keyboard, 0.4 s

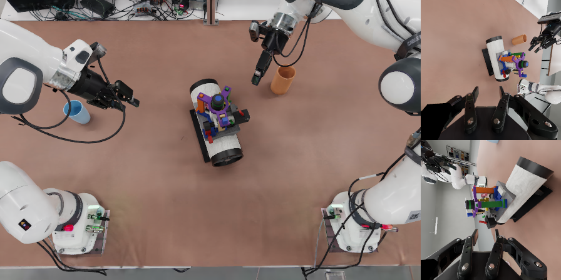R 157 750 503, -42 46 -78, 22 89 40, 44. L -246 664 360, 54 84 1, 84 -54 1, 54. Camera 1038, 0 94 35, 100 0 0

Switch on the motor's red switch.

R> d2 r3 s1 e1 x1
